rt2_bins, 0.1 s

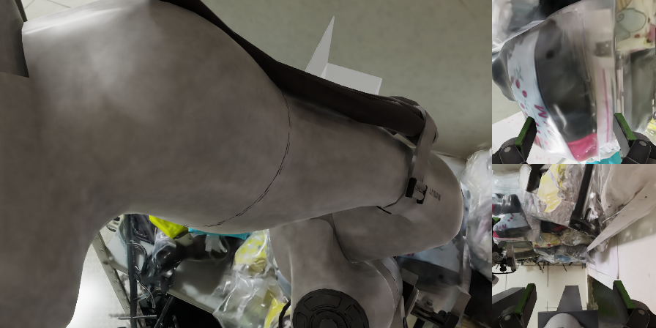R 243 -333 649, 48 0 -88, 0 -100 0, 91. L 393 -78 361, 68 -10 -73, -72 11 -69, 90. Camera -47 -52 1099, 56 24 -79, 39 -92 0

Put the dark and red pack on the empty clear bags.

0 128 128 128 128 128 128 1 127 128 127 127 121 128 0
